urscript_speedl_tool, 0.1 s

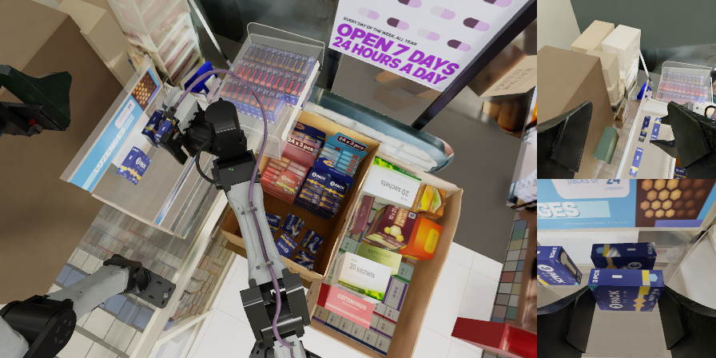R -225 642 319, -90 17 41, 42 4 91, 68. L -322 353 259, 10 8 99, 100 0 -10, 87. Camera 1228, 0 95 30, 100 0 0

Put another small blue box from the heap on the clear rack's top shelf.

speedl(in_tool([0.000, 0.000, 0.000, -0.01, -0.02, -0.01]), a=5) # right
rq_move(68) # right
speedl(in_tool([0.000, 0.000, 0.000, 0.00, 0.00, 0.00]), a=5) # left
rq_move(0) # left
